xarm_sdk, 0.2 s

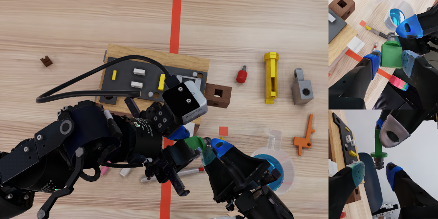R 223 -64 216, 72 69 9, 19 -32 93, 29. L 219 -34 237, 10 -63 -77, -80 -51 32, 28. Camera 128 1 819, 24 1 -97, 6 -100 0
right.set_servo_cartesian([222.9, -63.8, 215.9, 84.6, -21.1, 135.6])
right.set_gripper_position(259)
left.set_servo_cartesian([219.4, -33.5, 237.0, 157.5, -33.9, -44.6])
left.set_gripper_position(253)

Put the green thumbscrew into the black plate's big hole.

right.set_servo_cartesian([227.5, -61.1, 218.8, 84.1, -20.7, 135.5])
right.set_gripper_position(0)
left.set_servo_cartesian([219.4, -33.6, 237.1, 157.5, -34.0, -44.6])
left.set_gripper_position(0)
